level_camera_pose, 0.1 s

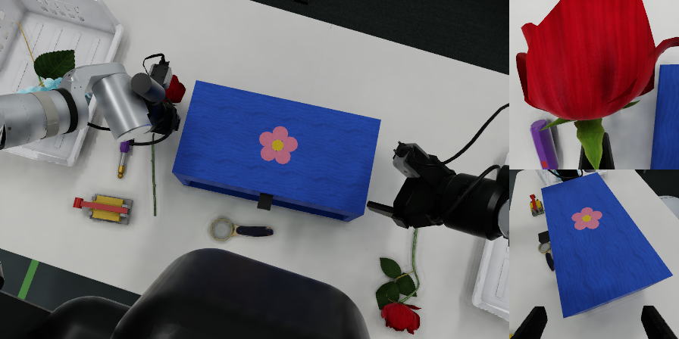R 235 838 141, -65 67 35, 52 7 85, 91. L -216 1011 311, 5 98 17, 97 0 -23, 3. Camera 1071, 0 98 19, 100 0 0
R559710285435567535552507585091 L446753328505598517597500477003

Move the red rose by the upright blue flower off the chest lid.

L446756327504598517597500477000
